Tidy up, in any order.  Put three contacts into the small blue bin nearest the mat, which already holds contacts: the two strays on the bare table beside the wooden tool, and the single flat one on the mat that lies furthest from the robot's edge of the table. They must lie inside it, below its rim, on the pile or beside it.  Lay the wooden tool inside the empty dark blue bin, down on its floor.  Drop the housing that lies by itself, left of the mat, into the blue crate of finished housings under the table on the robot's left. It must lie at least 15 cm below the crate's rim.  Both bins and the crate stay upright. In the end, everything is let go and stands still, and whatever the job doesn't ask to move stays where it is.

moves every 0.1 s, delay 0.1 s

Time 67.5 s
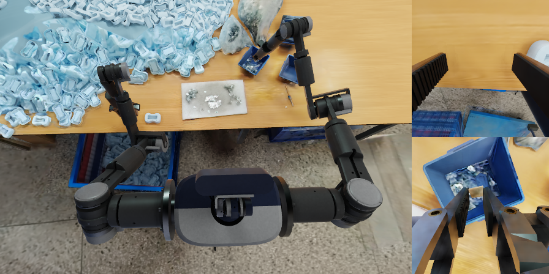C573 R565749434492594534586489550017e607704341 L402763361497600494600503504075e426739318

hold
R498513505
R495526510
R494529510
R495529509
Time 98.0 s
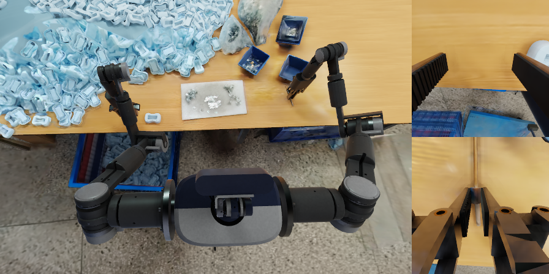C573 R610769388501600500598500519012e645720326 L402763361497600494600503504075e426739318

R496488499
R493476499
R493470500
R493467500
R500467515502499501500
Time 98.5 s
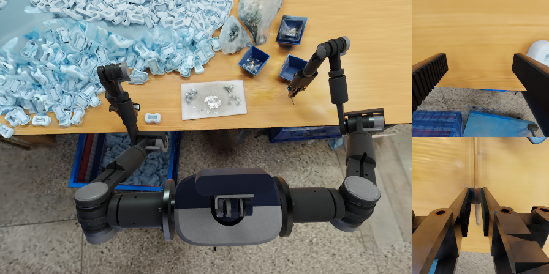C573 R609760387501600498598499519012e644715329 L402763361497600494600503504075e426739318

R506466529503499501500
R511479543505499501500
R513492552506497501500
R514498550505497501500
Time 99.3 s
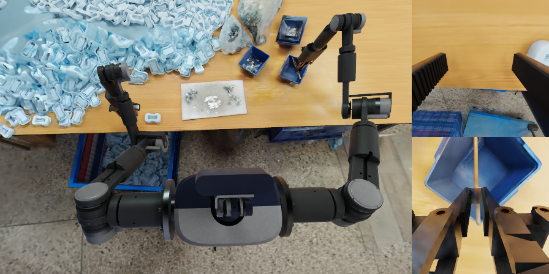C573 R616750420498599510597500525012e637697338 L402763361497600494600503504075e426739318

R500499502
hold
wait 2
R498512501
R496524502
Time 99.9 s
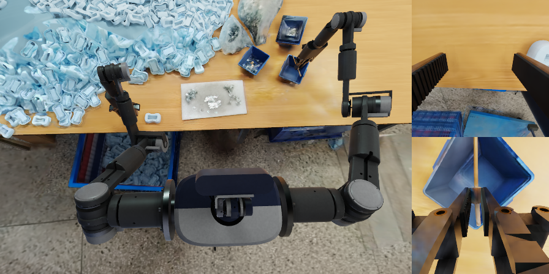C573 R617750423497599512597500526012e636696339 L402763361497600494600503504075e426739318

R497530500
R499530499
R500522499
R500516499
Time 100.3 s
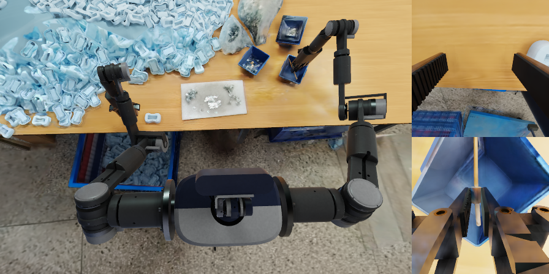C573 R616761423497599512596500526012e635701338 L402763361497600494600503504075e426739318

R500511499
R500509499
R500507500
R500507500
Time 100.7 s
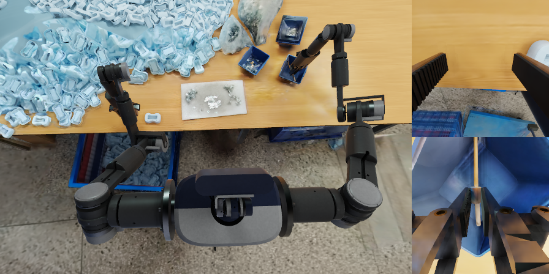C573 R616765423497599512596500526012e635703337 L402763361497600494600503504075e426739318

R500505500500501500514
R500502499500501500514
R500501500500500500510
hold
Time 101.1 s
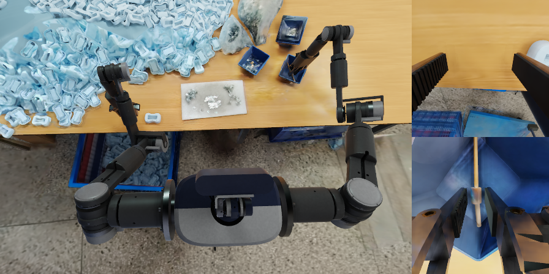C573 R616767423497599512597500526022e635704337 L402763361497600494600503504075e426739318

hold
hold
R500484500
R500468500
R500459500
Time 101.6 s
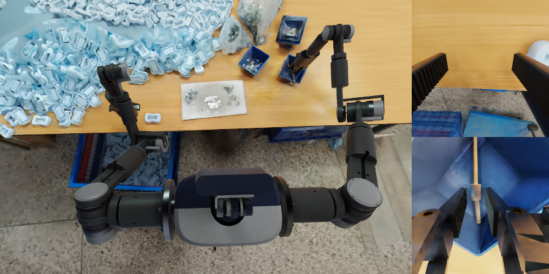C573 R616764422498599510597500526024e636702337 L402763361497600494600503504075e426739318

R499456499
R499460484500500500537
R498466469500500500537
R499477458501500500525
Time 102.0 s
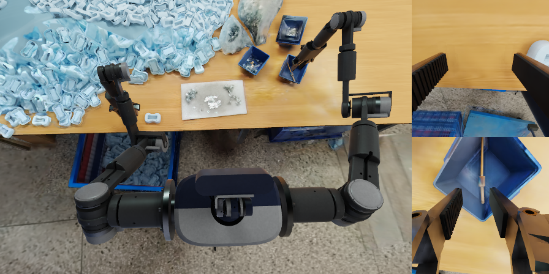C573 R614746417497599510597500526044e637697338 L402763361497600494600503504075e426739318

R499486449501500499507
R502493457
R502495466
R501497483
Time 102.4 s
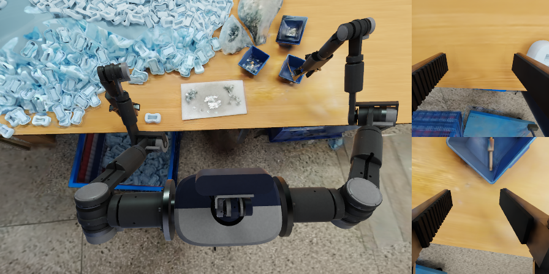C573 R613740398497599511597500526058e646703333 L402763361497600494600503504075e426739318

R501500497
hold
hold
L507499500500488501492
L514498500500475501492
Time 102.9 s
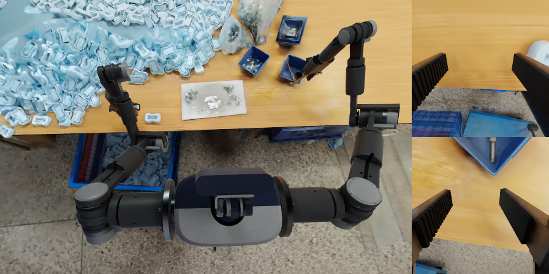C573 R613739395498599511597499526058e648705332 L401763360496600494600504509074e427738318

L519498500501473501494
L520498499501473501500
L520498499501474500500
L520497500501474500500e516495499
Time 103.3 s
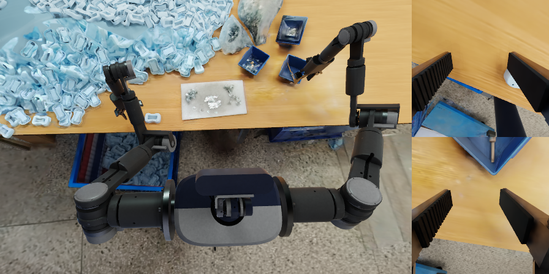C573 R613739396498599511597499526058e648705332 L406763360497600493589506545066e435736318

L519497500500473501500e505500499
L517498499500473502500
L517498499500474501500
L517498500501474501500
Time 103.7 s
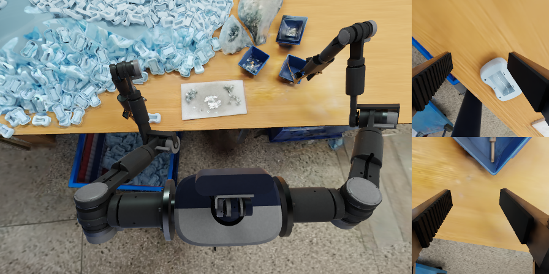C573 R614739396498599511597499526058e648705332 L415761360498600493558507581066e440735317

L516498500501473502500
L516498499500474501500
L516498499500474501500
L517497499501473502500
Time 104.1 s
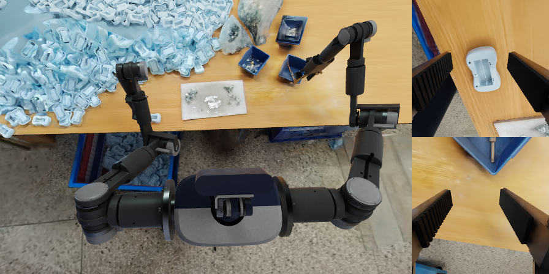C573 R614739396498599511597499526058e648705332 L421761360500600493524507597066e440736317

L509499499501486501500
L502500500
hold
hold
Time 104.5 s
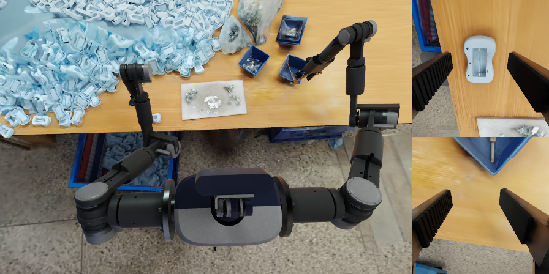C573 R614739396498599511597499526058e648705332 L426760360500600494501506600066e440737316

L507507499
L514514497
L509515497
L503514498
L501513499
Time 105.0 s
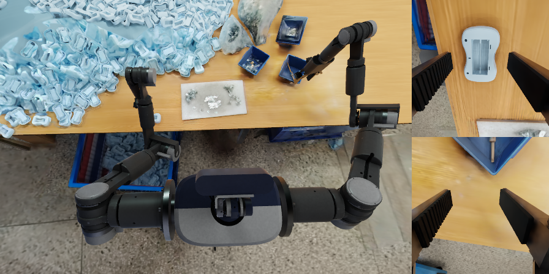C573 R614739396498599511597499526058e648705332 L429765359500600493501507600066e440740313

L501513499e487510496
L500508499499501500495e487507498
L496503499499501501495
L499500500500500500492
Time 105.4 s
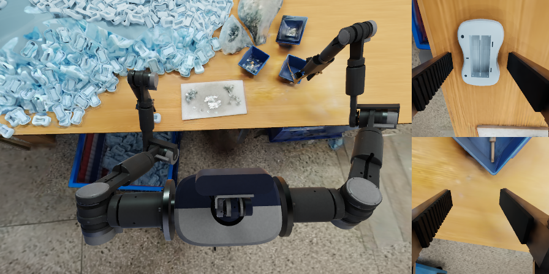C573 R614739396498599511597499526058e648705332 L430769359501600493502507600063e438743311

L500500501500500500492
L500500500500500500492
L500499500500500500492
L500500500500500500492
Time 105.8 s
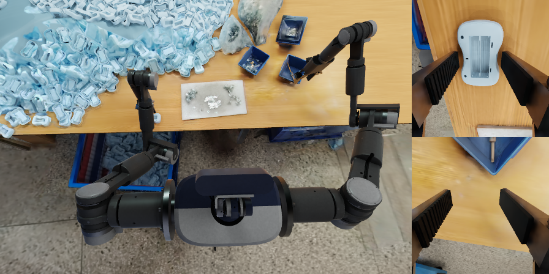C573 R614739396498599511597499526058e648705332 L430769359501600493502507600051e438743311

L500500500500500500492
L500500500500500500492
L500500500500500500495
L500500500500500500495
